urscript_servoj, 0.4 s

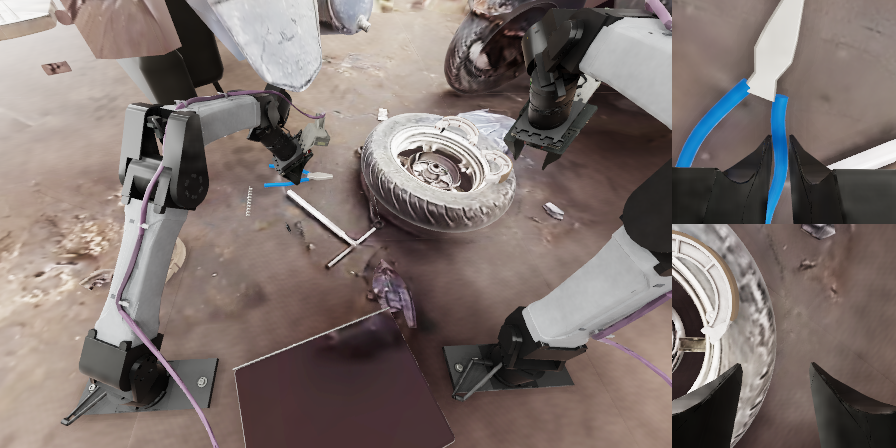R joints -6 95 92 -66 32 38, 339 -415 204, 25 -56 -79, -78 -60 17, 50. L joints -20 143 123 -51 25 49, 491 78 18, 14 -50 -86, -96 -29 1, 12. Camera -81 10 551, 61 -5 -79, -5 -100 2
servoj([-0.1016, 1.6603, 1.6061, -1.1502, 0.5572, 0.6581]) # right
rq_move(108) # right
servoj([-0.3511, 2.4996, 2.1546, -0.8846, 0.4297, 0.8469]) # left
rq_move(220) # left

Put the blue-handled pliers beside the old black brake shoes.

rq_move(106) # right
servoj([-0.3413, 2.4053, 2.1240, -0.9260, 0.4192, 0.7889]) # left
rq_move(255) # left
